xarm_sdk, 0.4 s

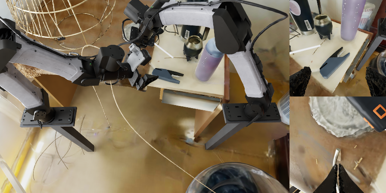R 308 46 59, 23 31 -92, -4 -94 -33, 5. L 142 -8 125, 35 -84 -42, -92 -39 1, 89. Camera -280 5 748, 44 1 -90, -1 -100 -2
right.set_servo_cartesian([308.3, 46.4, 58.9, -160.2, -12.0, -6.7])
right.set_gripper_position(49)
left.set_servo_cartesian([142.0, -7.6, 125.0, 179.3, -65.1, -66.6])
left.set_gripper_position(803)

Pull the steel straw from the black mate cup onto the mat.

right.set_servo_cartesian([311.6, 80.0, 48.5, -158.8, -5.2, -14.1])
right.set_gripper_position(0)
left.set_servo_cartesian([112.6, 21.1, 129.2, 180.4, -60.3, -75.2])
left.set_gripper_position(804)
